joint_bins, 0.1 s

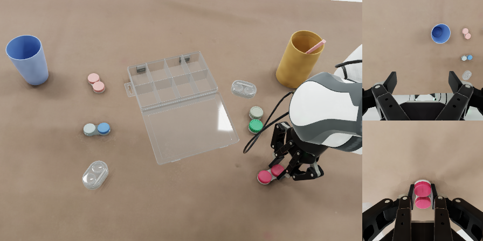R joints 3 -12 17 -156 30 138 59, 339 -238 16, -13 24 -96, -89 -46 1, 28. L joints 1 -4 -3 -93 0 87 2, 522 417 356, -4 0 -100, -2 -100 0, 87. Camera 6 -5 711, 54 -2 -84, 4 -100 5

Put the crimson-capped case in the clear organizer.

128 126 129 129 126 126 131 0 128 128 128 128 128 128 128 255
